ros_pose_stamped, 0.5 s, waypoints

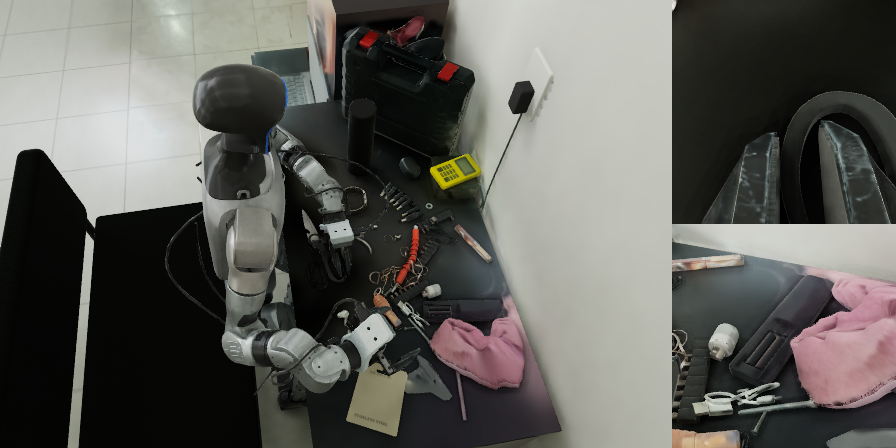R 226 -285 165, 89 35 -30, 35 -94 -6, 82. L 167 -77 10, 4 -82 -58, -100 -4 0, 10. Camera 55 -587 1056, 9 51 -85, 98 -18 0
right_pose: {position: {x: 0.2264, y: -0.2847, z: 0.1647}, orientation: {x: -0.797, y: -0.127, z: -0.576, w: 0.127}}
right_gripper: {position: 0.0822}
left_pose: {position: {x: 0.1672, y: -0.0771, z: 0.0096}, orientation: {x: 0.641, y: -0.614, z: 0.334, w: 0.317}}
left_gripper: {position: 0.0104}

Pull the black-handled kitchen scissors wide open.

right_gripper: {position: 0.0783}
left_pose: {position: {x: 0.1651, y: -0.0787, z: 0.0095}, orientation: {x: 0.639, y: -0.614, z: 0.335, w: 0.319}}
left_gripper: {position: 0.0000}
